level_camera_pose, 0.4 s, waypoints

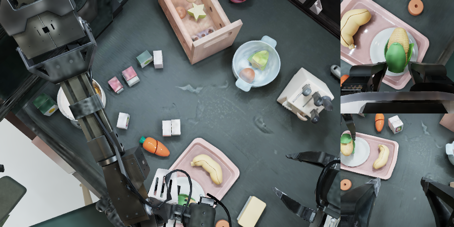R 212 542 -48, -64 70 32, 44 -1 90, 63. L -5 678 -128, 29 95 -13, -15 -9 -98, 38. Camera 731, -1 99 13, 100 1 0
R553636238436570532544499590063 L499670218529595487485491402038

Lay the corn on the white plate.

R553635238436570532544499590063 L501671217530594484483489402000
